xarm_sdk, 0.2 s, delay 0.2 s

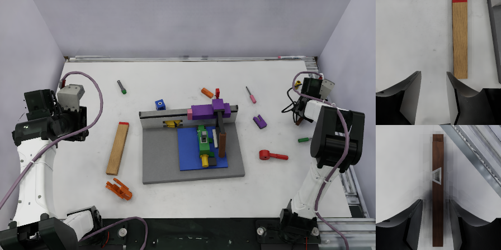R 449 -458 26, 53 -46 -71, -66 -75 0, 36. L 271 345 201, 64 -10 -76, -15 -99 0, 35. Camera -168 9 954, 52 0 -86, -1 -100 0
right.set_servo_cartesian([448.8, -458.5, 26.0, 179.8, -44.6, -41.0])
right.set_gripper_position(345)
left.set_servo_cartesian([270.9, 344.6, 201.1, -179.8, -40.3, -9.0])
left.set_gripper_position(338)

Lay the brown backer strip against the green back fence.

right.set_servo_cartesian([454.5, -465.4, 19.7, 180.1, -45.4, -41.3])
right.set_gripper_position(344)
left.set_servo_cartesian([270.9, 344.8, 201.1, -179.9, -40.2, -8.9])
left.set_gripper_position(339)
